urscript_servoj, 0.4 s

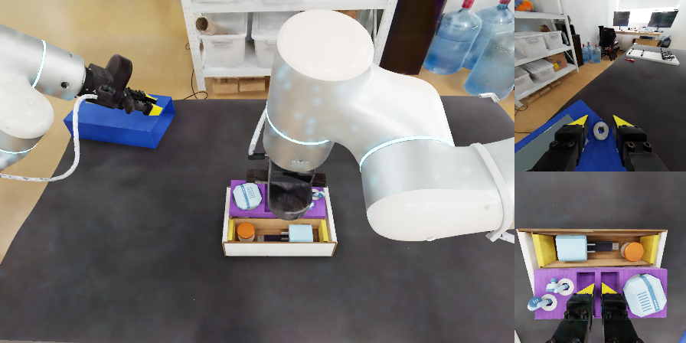R joints -7 -63 36 109 -90 17 -91, 568 -7 75, 21 7 -97, 2 100 8, 8. L joints 47 -63 -56 65 54 35 62, 864 298 76, 37 -65 -67, -86 -50 0, 34. Camera 173 35 595, 67 0 -75, -1 -100 -1
servoj([-0.1136, -1.1006, 0.6332, 1.9058, -1.5667, 0.2942, -1.5926]) # right
rq_move(231) # right
servoj([0.8162, -1.0967, -0.9839, 1.1348, 0.9340, 0.6103, 1.0848]) # left
rq_move(152) # left

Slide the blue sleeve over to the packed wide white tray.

servoj([-0.0702, -1.1645, 0.6392, 1.7670, -1.3861, 0.1899, -1.7014]) # right
rq_move(255) # right
servoj([0.8206, -1.0989, -0.9852, 1.1363, 0.9339, 0.6174, 1.0888]) # left
rq_move(232) # left
